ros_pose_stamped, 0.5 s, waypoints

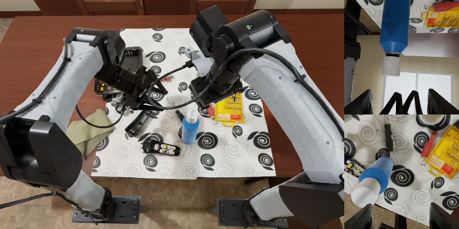R 271 -74 250, 15 8 -98, 49 -87 0, 56. L 278 53 228, -18 -80 -57, 98 -15 -9, 53. Camera 6 5 703, 43 3 -90, 2 -100 -2
right_pose: {position: {x: 0.2715, y: -0.0743, z: 0.2502}, orientation: {x: -0.963, y: -0.255, z: -0.084, w: 0.021}}
right_gripper: {position: 0.0559}
left_pose: {position: {x: 0.2781, y: 0.0526, z: 0.2284}, orientation: {x: 0.660, y: 0.591, z: -0.377, w: 0.271}}
left_gripper: {position: 0.0535}

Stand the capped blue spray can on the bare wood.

right_pose: {position: {x: 0.2409, y: -0.0449, z: 0.2482}, orientation: {x: -0.944, y: -0.319, z: -0.077, w: 0.025}}
right_gripper: {position: 0.0557}
left_pose: {position: {x: 0.3074, y: 0.0912, z: 0.2404}, orientation: {x: 0.632, y: 0.611, z: -0.348, w: 0.327}}
